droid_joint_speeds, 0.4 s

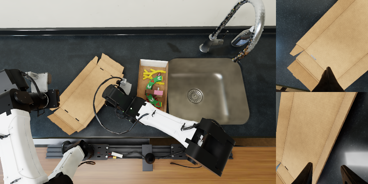R joints 58 101 65 -13 3 72, 254 134 93, 38 51 -77, -14 -79 -59, 36. L joints 28 70 67 -70 7 23, 230 348 188, 31 3 -95, 7 -100 -1, 0. Camera 90 1 780, 26 1 -96, 0 -100 -1

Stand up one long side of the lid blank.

[0.09, 0.01, -0.18, 0.29, 0.02, 0.44, 0.64, 0.01, 0.00, 0.00, 0.00, 0.01, 0.01, 1.00]
